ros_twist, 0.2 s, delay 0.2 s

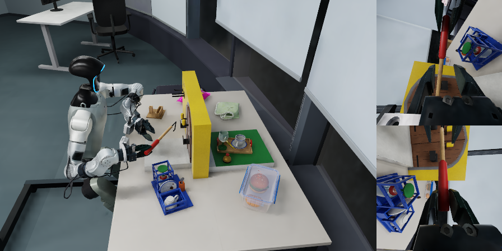R 275 -244 202, 92 38 -13, 15 -1 99, 18. L 284 -146 199, 58 -81 -12, -26 -4 -97, 35. Camera 367 -1108 909, 6 82 -57, 100 -8 0

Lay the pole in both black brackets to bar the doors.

right_twist: {linear: {x: 0.013, y: 0.017, z: 0.009}, angular: {x: -0.07, y: -0.02, z: 0.09}}
right_gripper: {position: 0.000}
left_twist: {linear: {x: -0.008, y: -0.012, z: 0.003}, angular: {x: 0.08, y: -0.07, z: -0.05}}
left_gripper: {position: 0.036}
